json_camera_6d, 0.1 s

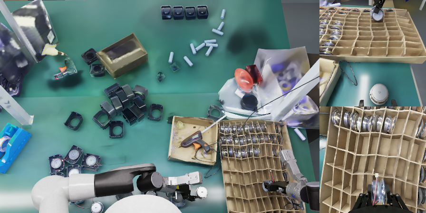R 449 314 1136, -21 10 97, 97 -11 22, 26. L 144 346 1171, 72 29 63, 6 88 -47, 57. Camera 1269, 2 -43 -90
{"right": {"position": [0.449, 0.314, 1.136], "rotation": [-0.131, -0.988, 0.075, 0.970, -0.113, 0.216], "gripper": 0.026}, "left": {"position": [0.144, 0.346, 1.171], "rotation": [0.692, -0.371, -0.619, 0.057, 0.883, -0.466], "gripper": 0.057}}

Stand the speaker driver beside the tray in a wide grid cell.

{"right": {"position": [0.458, 0.318, 1.138], "rotation": [-0.148, -0.983, 0.105, 0.976, -0.128, 0.175], "gripper": 0.010}, "left": {"position": [0.142, 0.349, 1.174], "rotation": [0.718, -0.329, -0.613, 0.023, 0.892, -0.452], "gripper": 0.058}}
